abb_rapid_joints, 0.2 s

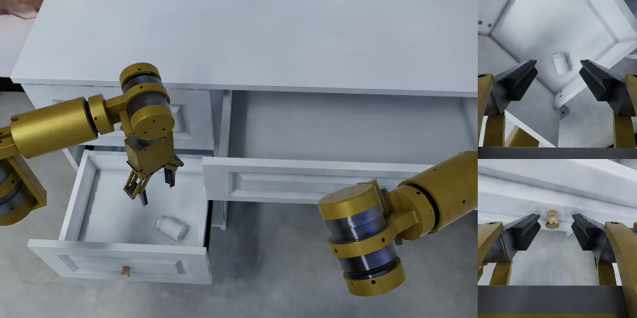R joints -1 89 8 -108 59 130 103, 407 -238 -90, 65 -23 -73, -2 -96 28, 47. L joints 9 86 -8 -59 -76 98 -113, 479 194 -241, 1 9 -100, 70 -71 -6, 63. Camera 9 -16 649, 54 3 -84, 5 -100 0
T_ROB_R: MoveAbsJ [-1.0,88.9,7.6,-108.3,58.7,130.2,103.1], vmax, fine, tool0;
T_ROB_R: g_MoveTo 47.1;
T_ROB_L: MoveAbsJ [8.9,85.7,-8.2,-58.6,-75.7,97.7,-113.0], vmax, fine, tool0;
T_ROB_L: g_MoveTo 62.9;

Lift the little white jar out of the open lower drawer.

T_ROB_R: g_MoveTo 47.3;
T_ROB_L: MoveAbsJ [16.9,79.0,-13.5,-60.3,-76.1,88.3,-119.1], vmax, fine, tool0;
T_ROB_L: g_MoveTo 64.4;
